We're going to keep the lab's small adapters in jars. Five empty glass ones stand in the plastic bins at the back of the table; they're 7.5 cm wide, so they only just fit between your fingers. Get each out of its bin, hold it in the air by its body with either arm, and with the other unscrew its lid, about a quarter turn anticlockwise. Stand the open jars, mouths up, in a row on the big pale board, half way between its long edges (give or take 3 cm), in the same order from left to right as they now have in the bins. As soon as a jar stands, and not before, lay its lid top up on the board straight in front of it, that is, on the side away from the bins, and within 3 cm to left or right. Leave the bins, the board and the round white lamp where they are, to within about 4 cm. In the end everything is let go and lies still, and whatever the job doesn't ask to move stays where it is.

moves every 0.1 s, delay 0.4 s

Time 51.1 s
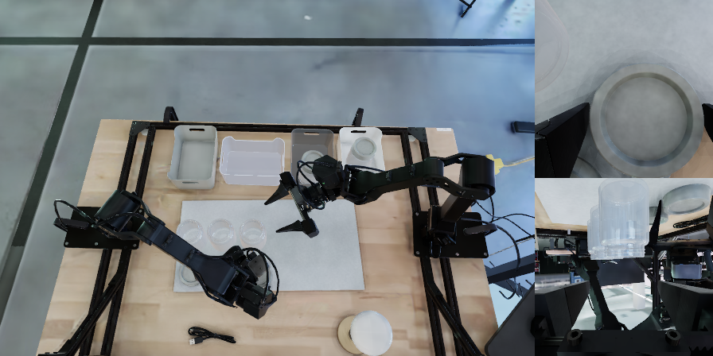C564 R502719326412531465536498407079 L496752296539587529560500420079

R509501507500503499500 L500491500
R522502517501507497500 L500479500
R532503525502510495500 L500470501
R541504532502512494500 L500461501
R544504534502512493500 L499457501
R548504536501513493500 L500453501
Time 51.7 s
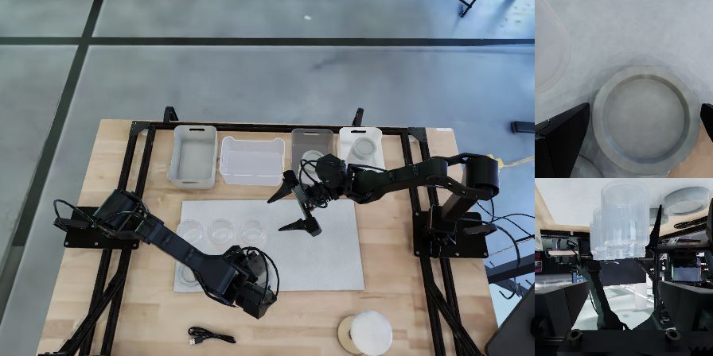C564 R505719328411532467534498406079 L496749296539587529560500420079

R550504538501515493500 L501452503
R549504537501515493500 L507458510503501496500
R548503535501513493500 L513465516506502492500
R547503535500513493500 L523476527510503487500
R547503534500513493500 L530481533512504484500
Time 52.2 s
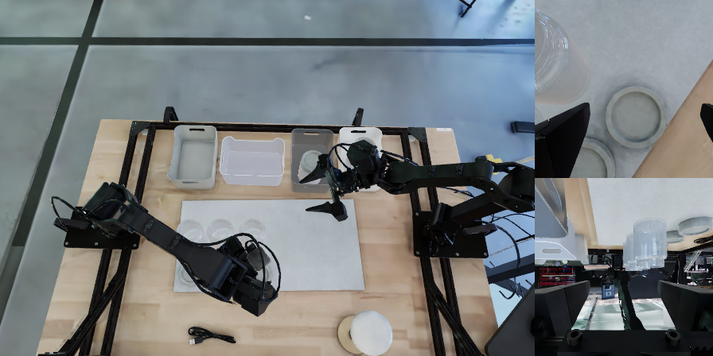C564 R527720344410543487513498401079 L496729296539587529560500420079

R548503535499514493500 L536485540514505480500
R551502537499514493500 L538486544516506478500
R550502537499514493500 L538487544515506478500
R547502535499513493500 L536487542514506479500
R542502531498512494500 L532488537512505480500
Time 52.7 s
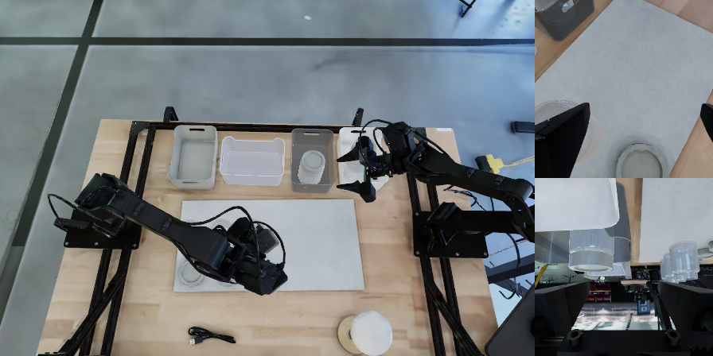C564 R552722362416553509488498401079 L507715307557573537555499416079

R539501529499511495500 L529489534511505481500
R527501519499507496500 L520493523507503488500
R517500512500504498500 L512496514504502493500
R506500505 L505497505502501496500
R502499502 L502499502
